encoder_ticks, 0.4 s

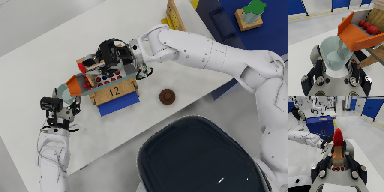R joints -21 -55 30 -86 -26 -32 10, 515 39 392, 28 96 -7, 96 -28 1, 26. L joints 59 -55 -56 -82 52 -20 -1, 547 138 190, 73 -66 -19, -67 -74 5, 75. Camera 195 47 1314, 16 -11 -98, -56 -83 0
1812,1422,2385,1073,1751,1689,2159,26,2718,1423,1406,1117,2639,1817,2041,75

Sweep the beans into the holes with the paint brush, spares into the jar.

1839,1414,2395,1052,1788,1721,2200,0,2718,1423,1406,1117,2639,1817,2041,35
